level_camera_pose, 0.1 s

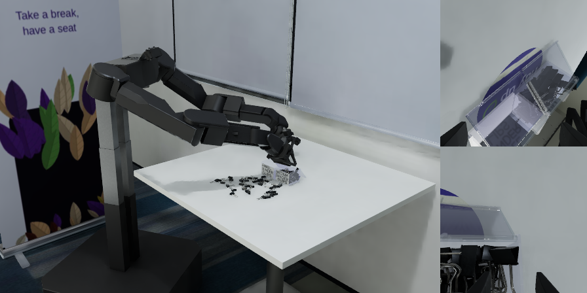R 290 716 1759, 67 70 22, 57 -31 -76, 28. L 293 744 1950, 13 56 -82, 50 -75 -44, 60. Camera 802, 0 34 94, 100 0 0
R573679690567570522557469424028 L573686738513556418550425456060

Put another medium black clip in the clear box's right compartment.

R568676690565572523565462434028 L573686738513556418550425456061
